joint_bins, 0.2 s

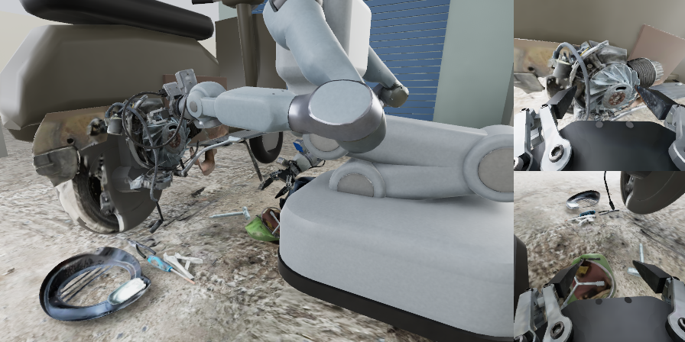R joints -98 45 7 106 2 4 -18, 221 -85 148, 44 68 -58, 86 -50 8, 99. L joints 103 -61 -49 -132 -43 16 10, 428 232 471, 92 -34 -17, -30 -93 20, 101. Camera -317 909 551, 49 -83 -26, -86 -51 -1

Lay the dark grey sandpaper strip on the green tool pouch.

122 121 135 134 134 127 127 255 128 128 128 128 128 128 128 255
